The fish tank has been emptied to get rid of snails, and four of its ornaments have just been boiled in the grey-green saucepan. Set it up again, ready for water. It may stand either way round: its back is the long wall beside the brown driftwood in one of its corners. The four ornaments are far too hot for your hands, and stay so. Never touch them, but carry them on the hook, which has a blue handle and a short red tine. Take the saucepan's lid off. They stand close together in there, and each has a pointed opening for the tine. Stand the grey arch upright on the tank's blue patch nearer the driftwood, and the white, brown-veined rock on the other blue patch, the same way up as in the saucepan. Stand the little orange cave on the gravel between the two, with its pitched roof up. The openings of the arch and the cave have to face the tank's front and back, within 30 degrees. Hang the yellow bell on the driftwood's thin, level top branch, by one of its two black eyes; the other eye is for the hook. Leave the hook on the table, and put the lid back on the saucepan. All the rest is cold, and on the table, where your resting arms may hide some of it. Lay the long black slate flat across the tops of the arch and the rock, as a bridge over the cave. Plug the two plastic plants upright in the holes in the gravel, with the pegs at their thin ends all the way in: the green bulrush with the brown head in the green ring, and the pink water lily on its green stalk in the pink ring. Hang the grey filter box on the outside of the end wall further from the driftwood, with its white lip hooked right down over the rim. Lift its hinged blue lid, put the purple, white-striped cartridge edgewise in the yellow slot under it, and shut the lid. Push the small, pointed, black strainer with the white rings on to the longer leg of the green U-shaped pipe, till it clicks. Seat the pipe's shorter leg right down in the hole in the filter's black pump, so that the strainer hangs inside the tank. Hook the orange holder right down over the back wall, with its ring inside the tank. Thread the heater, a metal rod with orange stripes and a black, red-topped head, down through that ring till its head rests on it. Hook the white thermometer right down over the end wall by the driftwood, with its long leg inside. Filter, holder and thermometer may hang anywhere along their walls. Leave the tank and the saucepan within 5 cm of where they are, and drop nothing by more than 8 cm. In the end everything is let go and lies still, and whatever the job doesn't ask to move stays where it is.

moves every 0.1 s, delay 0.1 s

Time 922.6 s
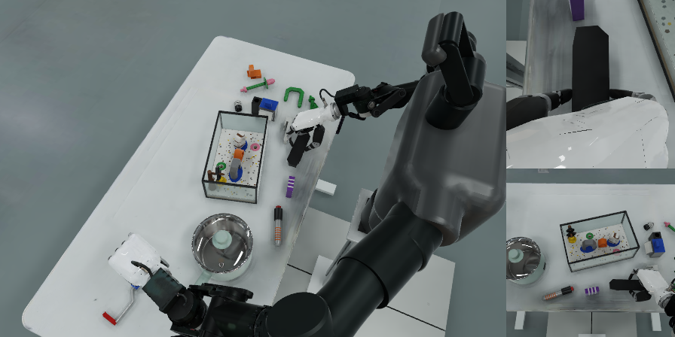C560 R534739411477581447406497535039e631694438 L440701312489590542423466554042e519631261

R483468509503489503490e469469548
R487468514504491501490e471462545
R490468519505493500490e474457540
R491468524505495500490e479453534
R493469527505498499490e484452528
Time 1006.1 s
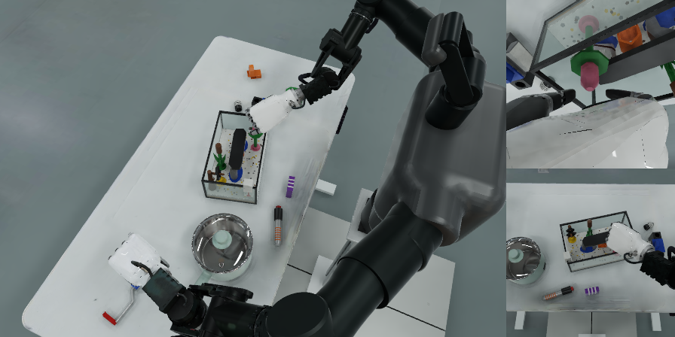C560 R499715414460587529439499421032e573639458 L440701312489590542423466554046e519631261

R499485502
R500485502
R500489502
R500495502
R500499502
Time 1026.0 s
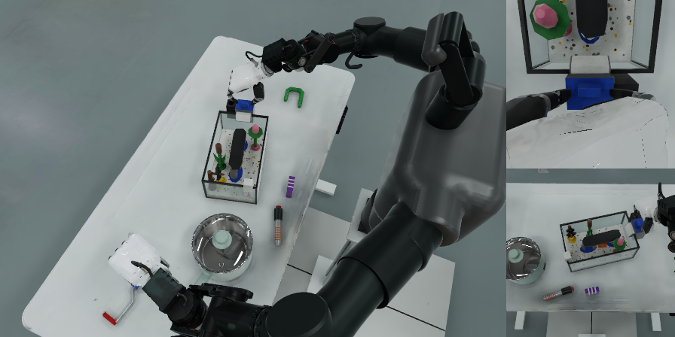C560 R490715435498599486401500513041e577668456 L440701312489590542423466554046e519631261

R501505499e499497501
hold
R499501501500501500460
R500501500500500500460
R500501500500500500483
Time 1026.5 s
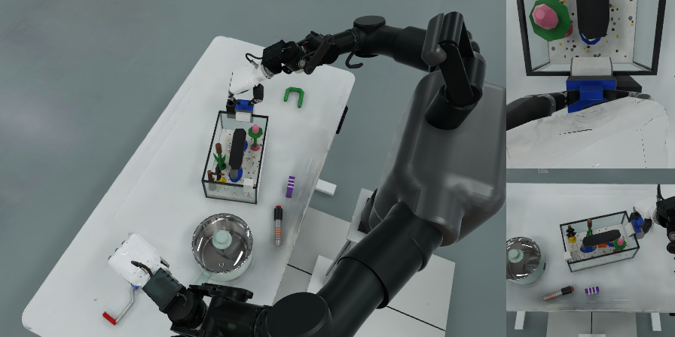C560 R491717435498599486401500513023e577668456 L440701312489590542423466554046e519631261

R500501500500500500483
R500501500500500500483
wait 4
R500499501494500501490
R500497502487500501490
R502498504485501501490
R502498504485501501490
R502499504485500501490
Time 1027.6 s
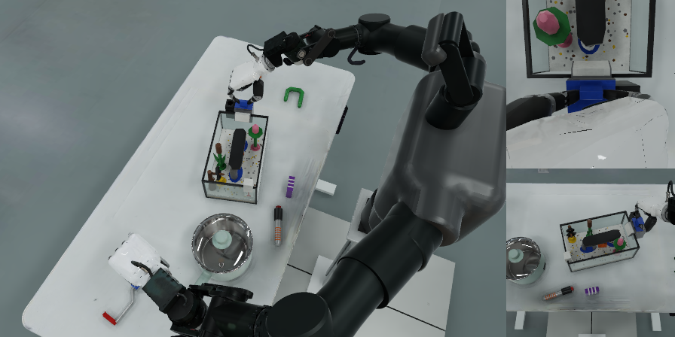C560 R490715435495595469401499513023e580667458 L440701312489590542423466554046e519631261

R502499504484500501490
R502499505484500501490
R503499505485500501490
R503499504485501501490
R502500504484501501490
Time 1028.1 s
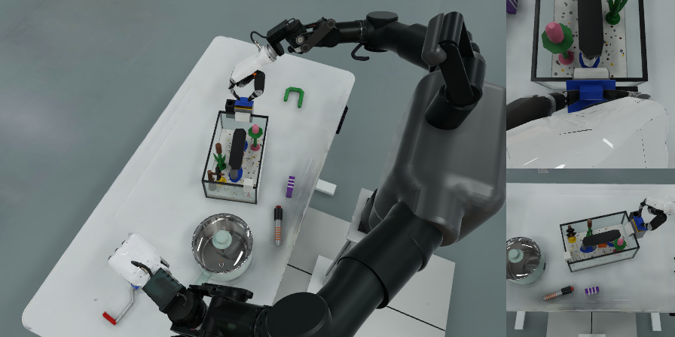C560 R490714437492583444401499513023e585667461 L440701312489590542423466554046e519631261

R502500504485500501490
R502500504487500500490
R502501503490500500490
R501501502492500500490
R501500501491500500490
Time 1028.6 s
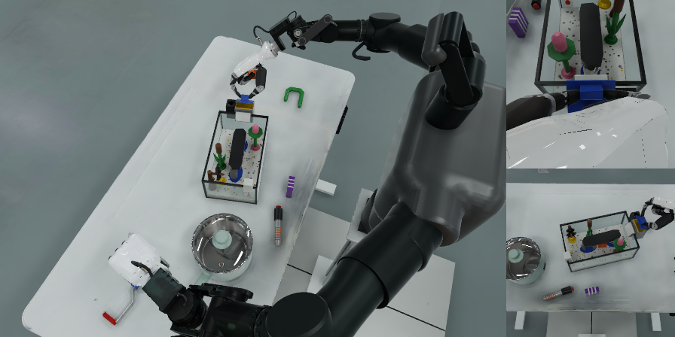C560 R491713439490568427401499513023e587669461 L440701312489590542423466554046e519631261

R501500501491500500490
R501501501493500500490
R500501500493500501490
R500501501491500501490
R501501501491500500490
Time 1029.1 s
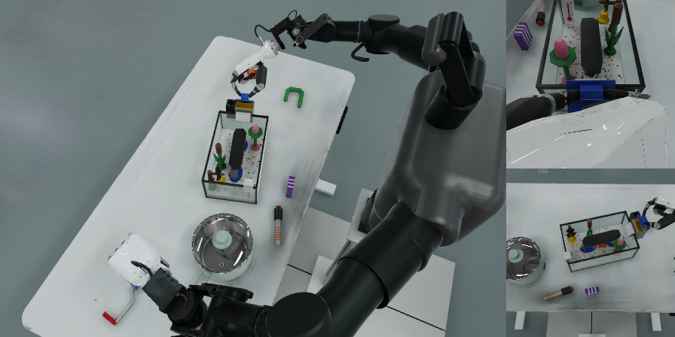C560 R491713440489557419401499513023e587670461 L440701312489590542423466554046e519631261

R501501500493500500490
R500501500493500500490
R500501501491500500490
R501501500491500500490
R500501500493500500490
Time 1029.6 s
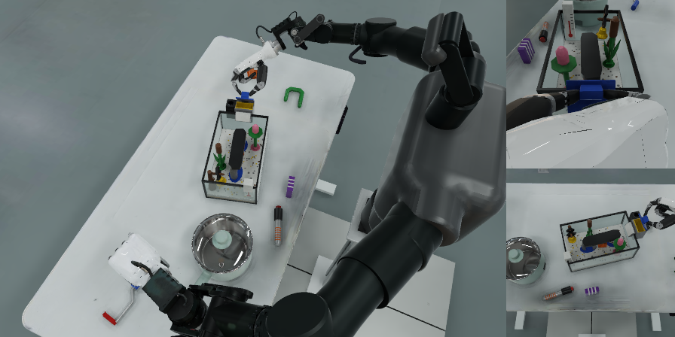C560 R491713441487544411401499514023e585671459 L440701312489590542423466554046e519631261

R500501499496499500490
R500501498
R500501498
R500501498
R500501498
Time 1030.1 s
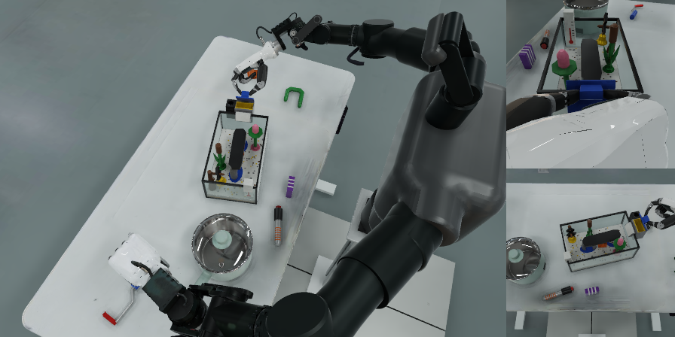C560 R491713442487540409401499513023e583671458 L440701312489590542423466554046e519631261

R500501498
R501501498
R501501498
R501501498
R501501498
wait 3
R501501499500500500526
R501501499500500500526
R501501499499500500519
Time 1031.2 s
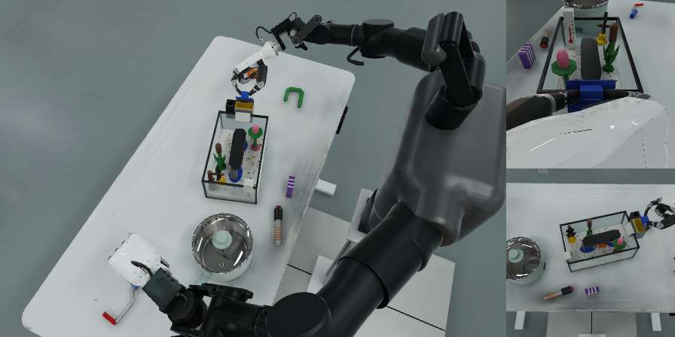C560 R491713441488540409401500513029e583671458 L440701312489590542423466554046e519631261

R500500500499500500505
hold
hold
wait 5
R500499500508500499500
R500499500515500499500
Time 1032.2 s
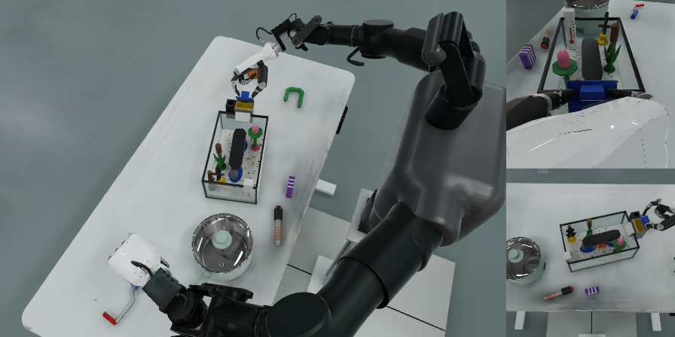C560 R491713441488542410401500513036e584671458 L440701312489590542423466554046e519631261

R501498502517500499500
R502501503518501498500
R501500502518500499500
R501499501517500500500
R500498502518500499500
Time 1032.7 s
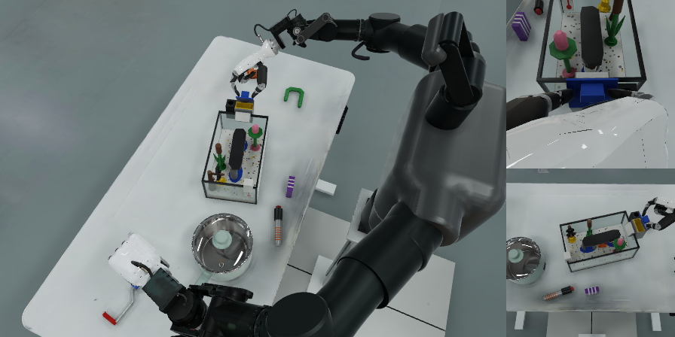C560 R491713441490567427401500514037e587668461 L440701312489590542423466554046e519631261

R500498501518500499500
R499497500517500499500
R499498500517500499500
R499498500518499499500
R499498498518499499500
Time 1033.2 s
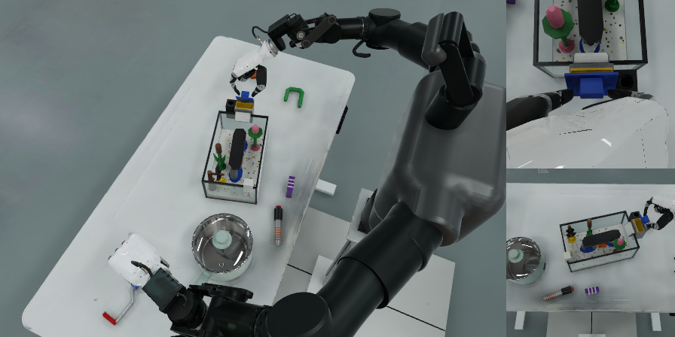C560 R491713442493587452401500514037e586666462 L440701312489590542423466554046e519631261

R499498497517499499500
R499498496516499499500
R499498497517499499500
R499498497517499499500
R498498496510499500460
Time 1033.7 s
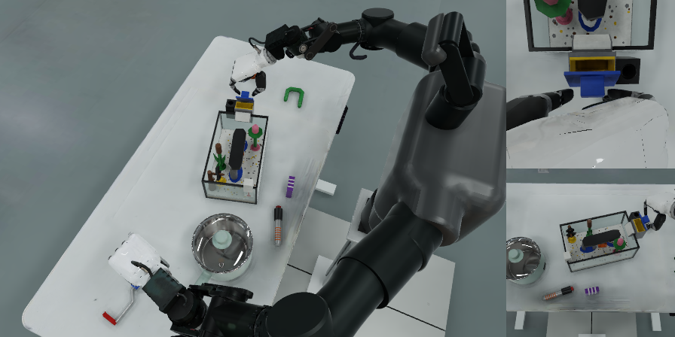C560 R492713443497598482401499514037e581665460 L440701312489590542423466554046e519631261

R498498496502499501460
R500499499500500501483
R500500500500500500483
R500500501500500500483
hold
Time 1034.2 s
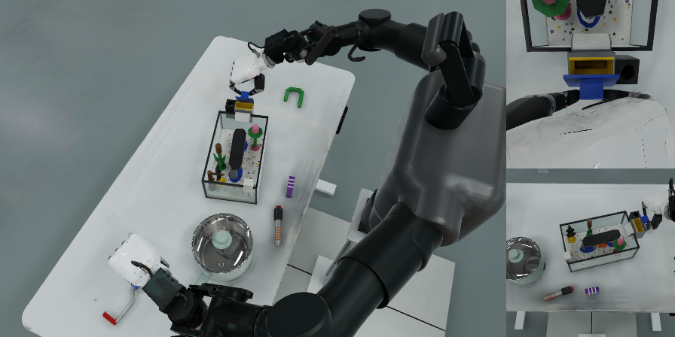C560 R491713441497599487401498513023e580665459 L440701312489590542423466554046e519631261

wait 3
R500500502493500501490
R500500504486500501490
R502502506484501501490
R502503506484501501490
R502503506484500501490
R502503506484500501490
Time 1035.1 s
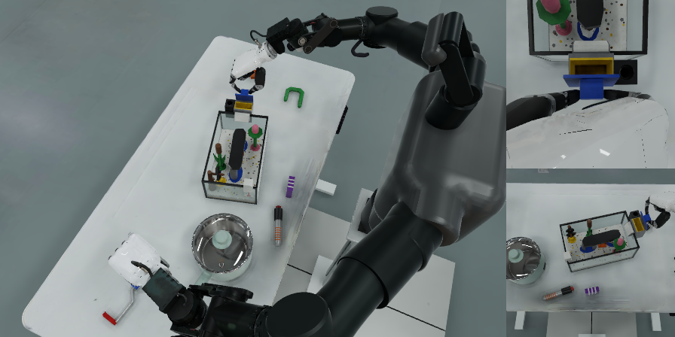C560 R491712443493593464401498513023e584664462 L440701312489590542423466554047e519631261

R502503504490500500490
R502504504491501500490
R501502504489500501490
R501503504489500501490
R501502503490501500490
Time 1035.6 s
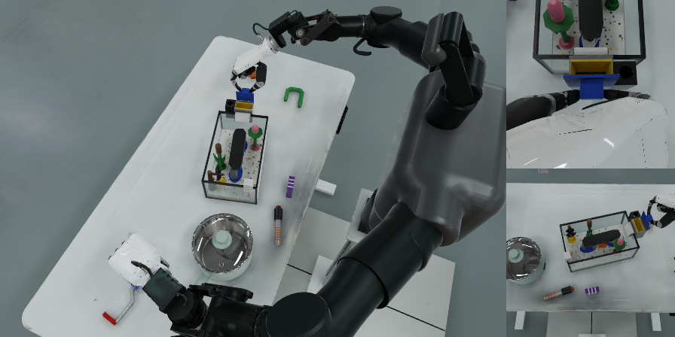C560 R491713445491583446401498513023e587665463 L440701312489590542423466554047e519631261

R501502503491501500490
R500503503491500501490
R500503503492500501490
R500502502493500500490
R500502502492500500490
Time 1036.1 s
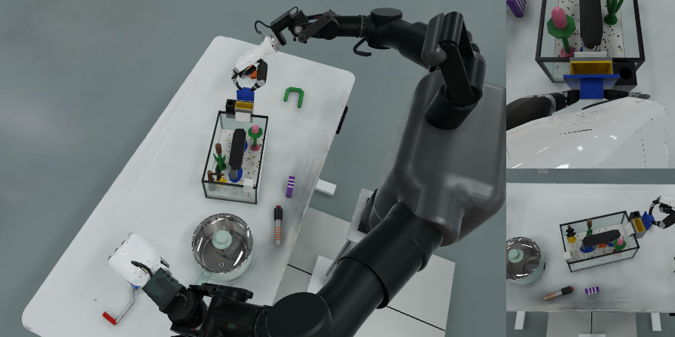C560 R492714446490574434401498513023e588666463 L440701312489590542423466554047e519631261

R500502502491501501490
R500502502492501501490
R500503502492500500490
R499503502491500500490
R499502502491500501490
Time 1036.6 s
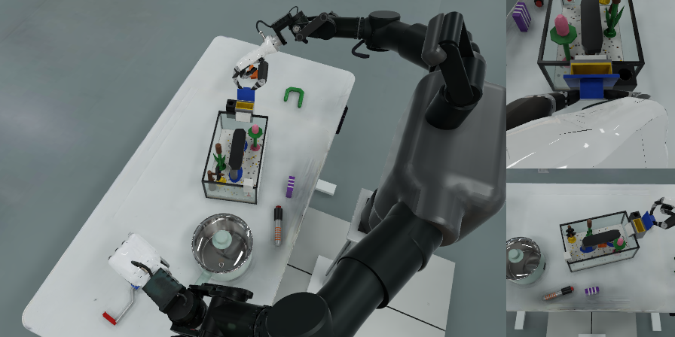C560 R492715447489563423401499513023e587667462 L440701312489590542423466554047e519631261

R499501501492500501490
R499501501496500500490
hold
hold
hold
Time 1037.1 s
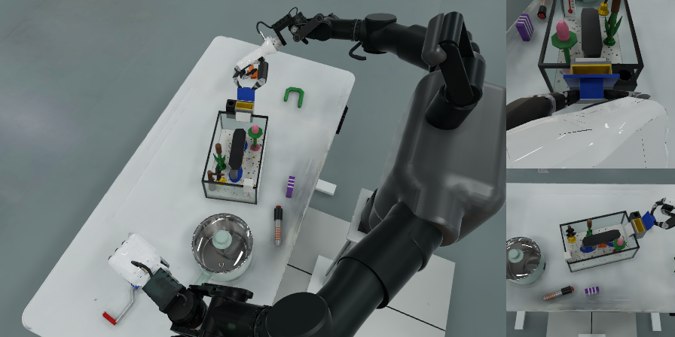C560 R492715448489556418401499513023e585668460 L440701312489590542423466554047e519631261

hold
R499500500500501500526
R500500500500501500526
R500500500500500500516
R501501500500500500505
hold
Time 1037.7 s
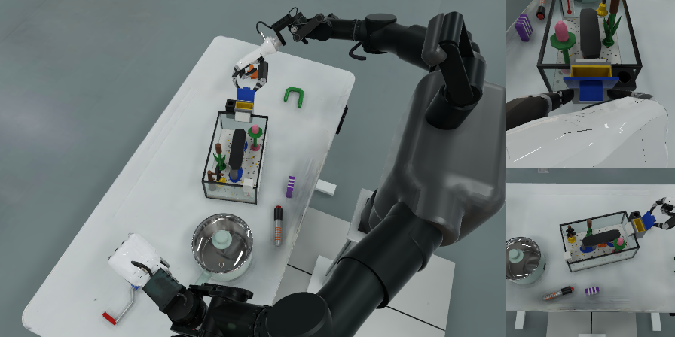C560 R492715448488556418401499513036e585668460 L440701312489590542423466554047e519631261

hold
hold
R501496505
R501492509
R501490512
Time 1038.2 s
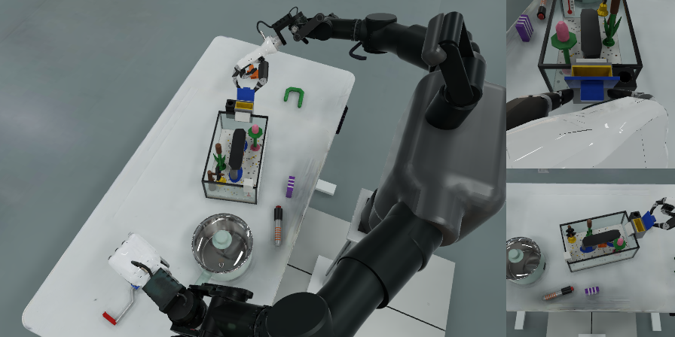C560 R492715449488556418401498513036e585668460 L440701312489590542423466554047e519631261

R500489512
R500491510
R500489508
R501487507
R500485508
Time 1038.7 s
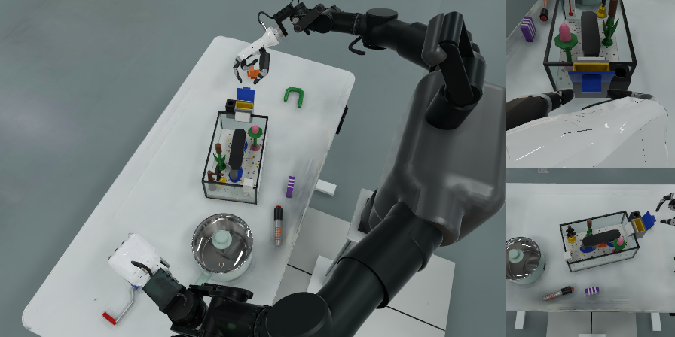C560 R493710453488556418401499513036e584665461 L440701312489590542423466554047e519631261

R500485507
R500487506
R500492504
R499496501
hold
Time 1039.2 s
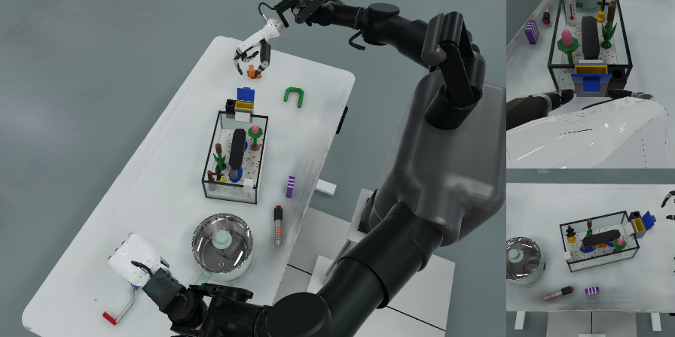C560 R493705456488556418401498513036e584662462 L440701312489590542423466554047e519631261

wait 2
R498497495502498501500e498498500
R495492483507491503500e495493500
R493485466513482507500e491487499
R492477449517475511500e489481499
R498477437521469512500e488476499
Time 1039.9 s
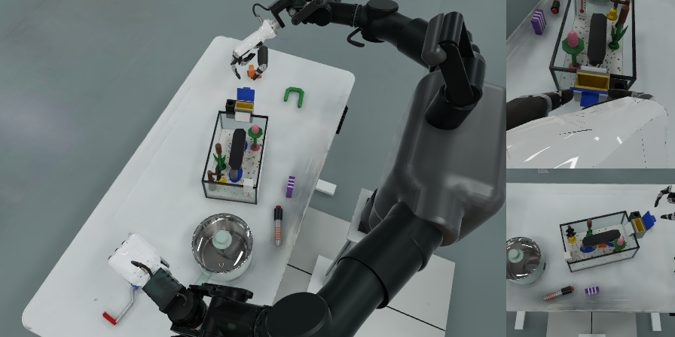C560 R492702447499567426400493496037e582658462 L440701312489590542423466554047e519631261

R507479434523465513500e488472498
R516483436522463513500e489471497
R525489443521463512500e491470496
R530495452519465510500e493472496
R531499463515470508500e495476496
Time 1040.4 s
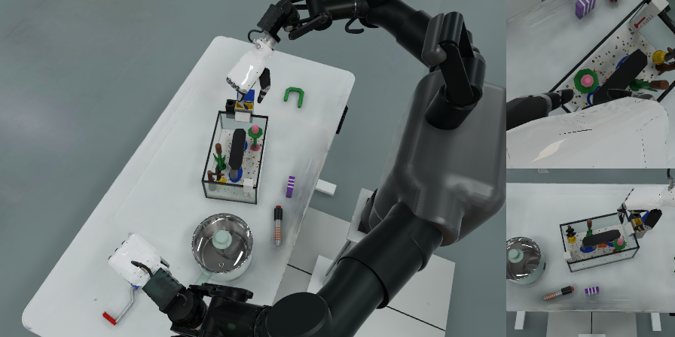C560 R499698416520592465426491434037e577646461 L440701312489590542423466554047e519631261

R527501475511477505500e497481497
R517500486507487503500e499488498
R506498495503495502500e500494499
hold
hold
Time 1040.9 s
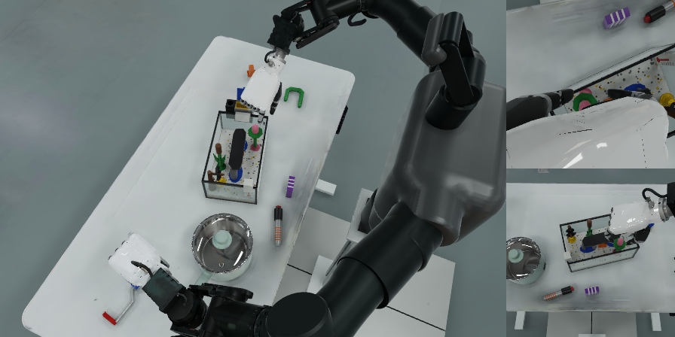C560 R508698406521596484447498415037e575640460 L440701312489590542423466554047e519631261

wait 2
R507526486503494500500e492510495
R530576451508480503500e479532484
R560603411504467505500e471551473
R549561431498477501500e481536480
R538529450495486500500e490524485
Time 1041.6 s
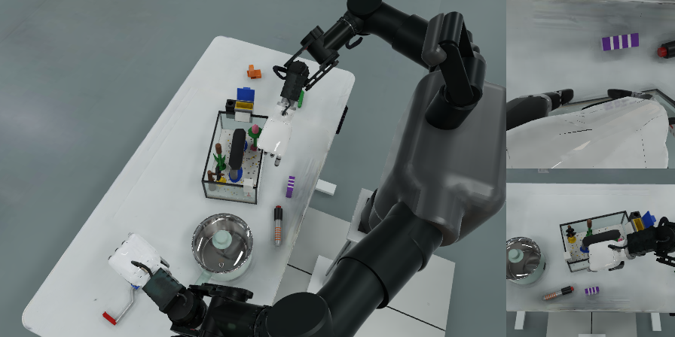C560 R520725387517598498473503404037e569649455 L440701312489590542423466554047e519631261

R517514475498493501500e495513492
R513506486498496498500
R500501498
hold
hold
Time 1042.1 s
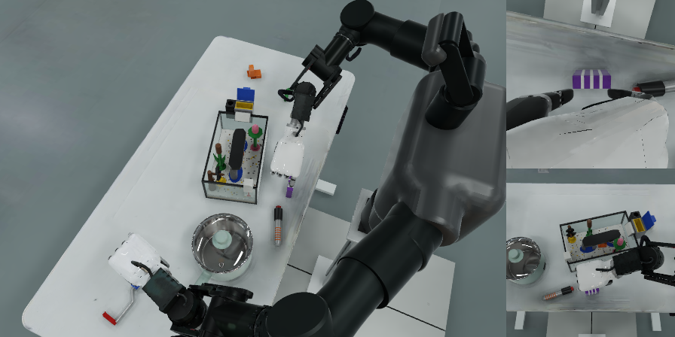C560 R526730378517598497482500402037e566655452 L440701312489590542423466554047e519631261

hold
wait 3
R501504500500500500525
R501507500500500500525
R501509500500500500514
R500508499500501500505
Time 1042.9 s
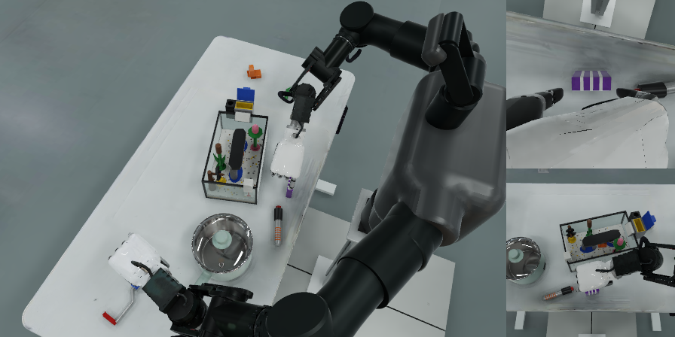C560 R526732377517598497482500402058e566656451 L440701312489590542423466554047e519631261

R501508499
R501507500
R501506500e497497497
R500505500e496496497
R497502500
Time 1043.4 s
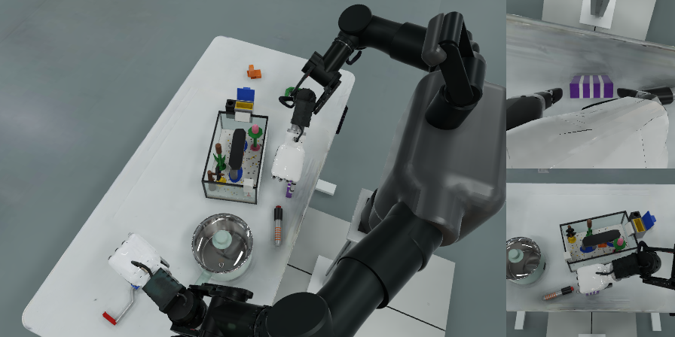C560 R527736377518598496481500402059e566657451 L440701312489590542423466554047e519631261

R499503500
R500504500
R501504500
R500504500
R500503500
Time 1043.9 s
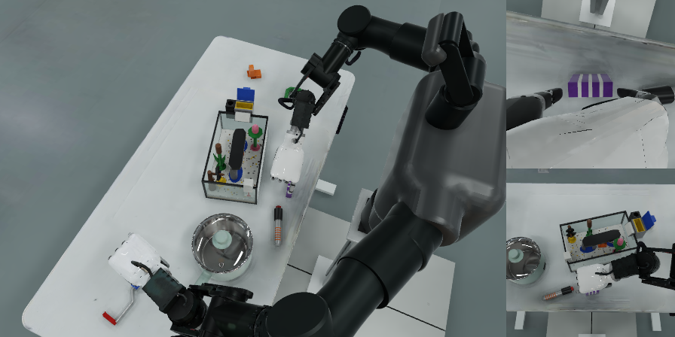C560 R527737377517598496481500402059e565658450 L440701312489590542423466554047e519631261

R501503501
R501503501
R500503501
R500503500
R500503500e497497497
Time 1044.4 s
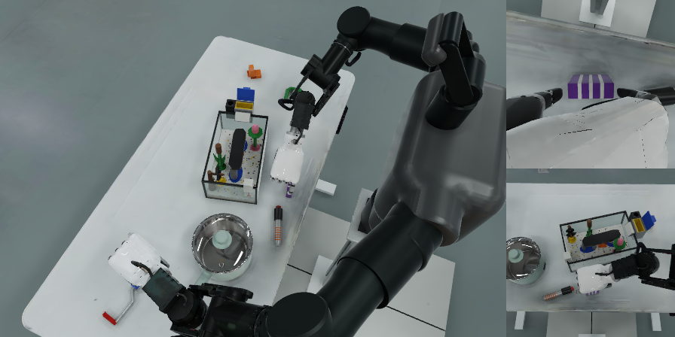C560 R527738377517598496481500402059e565658450 L440701312489590542423466554047e519631261

R500503500e497496498
R498501500
R499502500
R499502500
R500502500
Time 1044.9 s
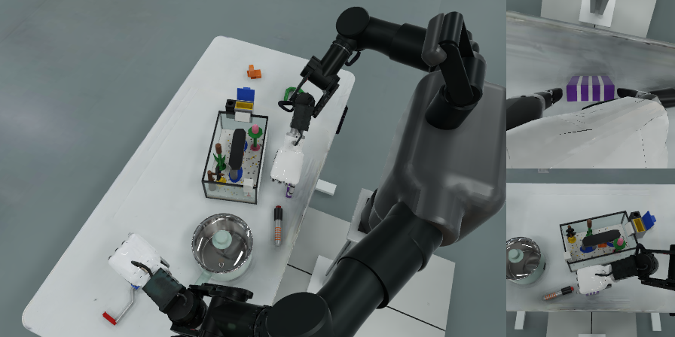C560 R527740377517598496481500402059e564658449 L440701312489590542423466554047e519631261

R501502501500500500460
R500501501500500500460
R500501501500500500460
R500501501501500500460
R500501501501500500460
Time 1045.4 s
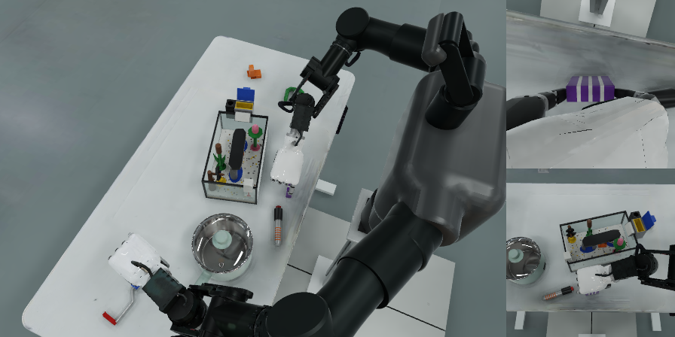C560 R527740377517598496481499402049e564657449 L440701312489590542423466554047e519631261

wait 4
R498490502500501500490e500493503
R493463505500504500490e502475509
R491430507500506501490e507453517
R497411508500506503490e515439519
R510411508501504503490e523437518
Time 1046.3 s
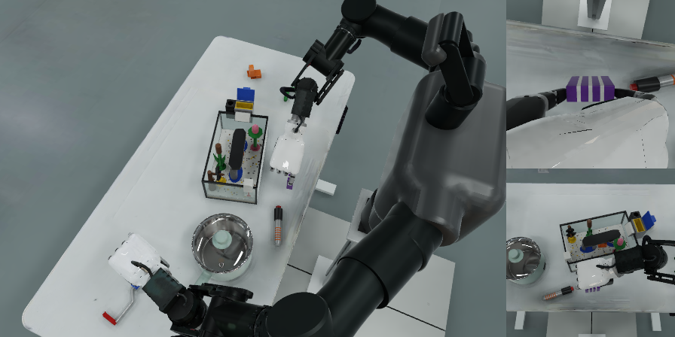C560 R527722377519598494475499403049e566647452 L440701312489590542423466554047e519631261

R518426507503502503490e525447513
R516453506503501503490e520466508
R506480504e510485504
R500494502
R499498500
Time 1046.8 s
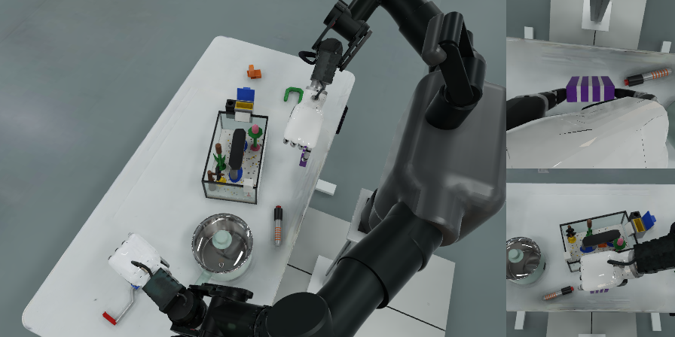C560 R533697379517599496472501404049e574629457 L440701312489590542423466554047e519631261

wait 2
R493498502500503501490e500500500
R476498507500511501490e498502499
R453499516500522501490e495506498
R437501527501531500490e492509496
R430503540501537499490e490512495
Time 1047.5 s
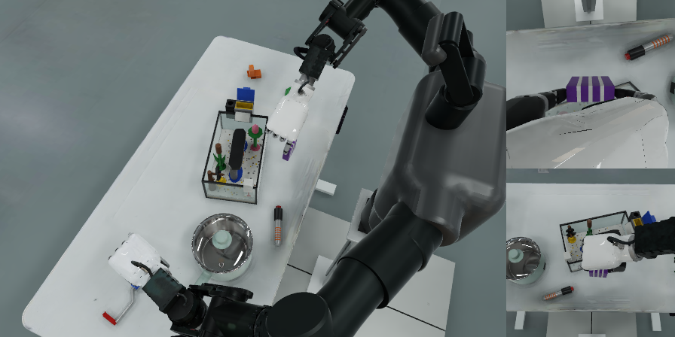C560 R519696385514599493451500413049e573630457 L440701312489590542423466554047e519631261

R431505553502541498490e490514495
R440510564503542495490e489515494
R453514569503541493490e489515493
R468516568503539491490e490515493
R483517562503534490490e491515494
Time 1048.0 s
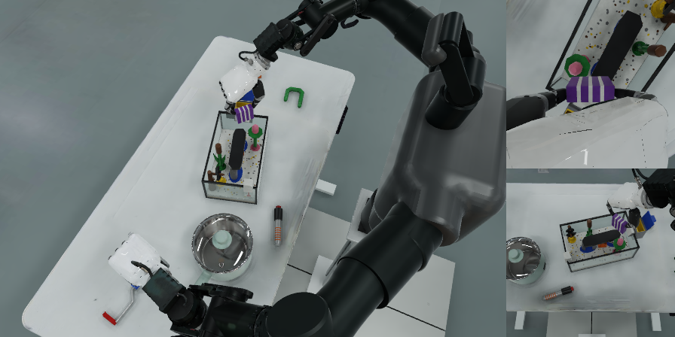C560 R490699417513598488405509470049e568636454 L440701312489590542423466554047e519631261

R495517551503527491490e493513495
R501515538502520492490e495510496
R502509521501512495490e496506497
R501505507500504498490e498503498
R501502500
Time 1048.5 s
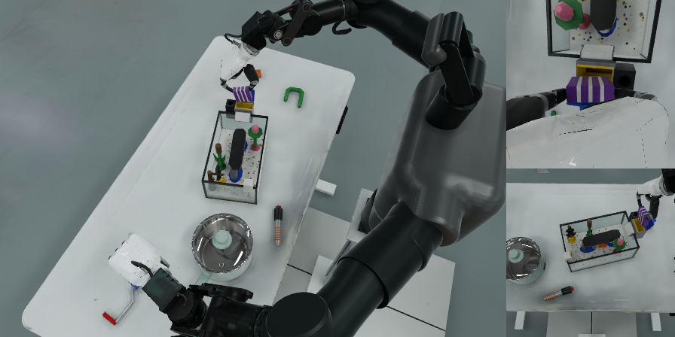C560 R488704438520597485403521508049e566641452 L440701312489590542423466554047e519631261

hold
hold
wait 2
R501502498505500501490
R501503495509500504490
R501503491510500505490
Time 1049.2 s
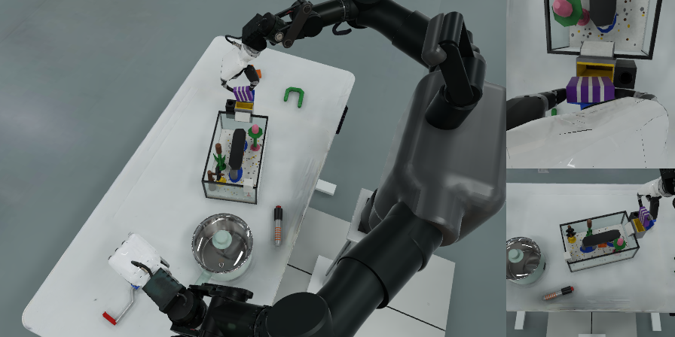C560 R488705438519598490402520509049e566641452 L440701312489590542423466554047e519631261

R503504491510500504490e496491495
R502505493505499502490e496488495
R496498495501499503490
R497500498
R499504499
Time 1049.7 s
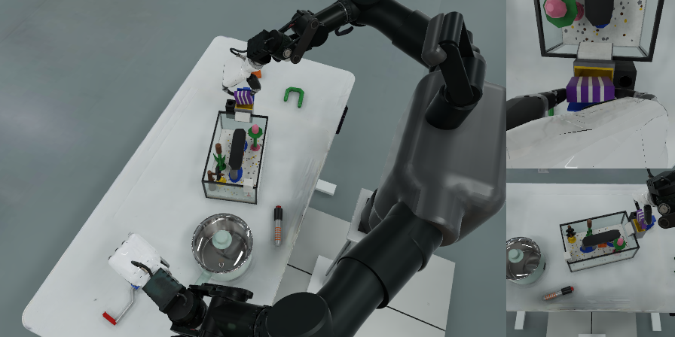C560 R489707436514599500402514511049e565638451 L440701312489590542423466554047e519631261

R500505499e497492496
R500505498e497490495
R496499497
R497502498
R498502499
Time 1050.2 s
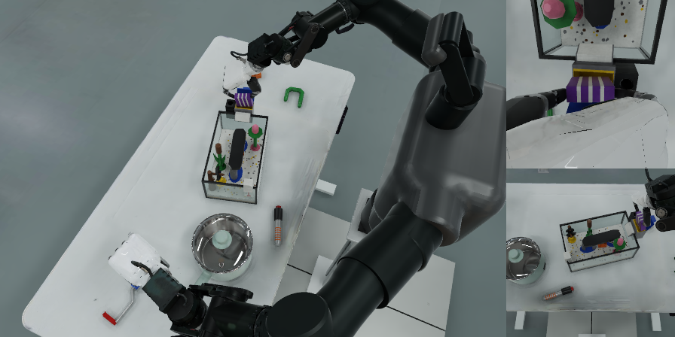C560 R489709436514599500402514511049e564636450 L440701312489590542423466554047e519631261

Re498495497
R498500498e497493495
R497499497
R496500496
R496500496
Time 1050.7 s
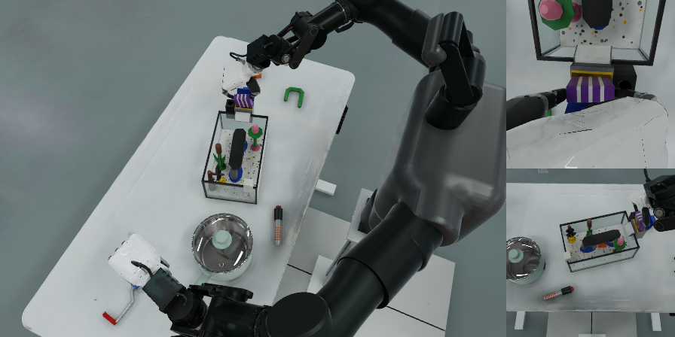C560 R488710435514599500402514511049e563635449 L440701312489590542423466554047e519631261

R497499497e497494494
R498499499e498493495
R497496499499499503490
R500500500497500505490
R502502502495501506490
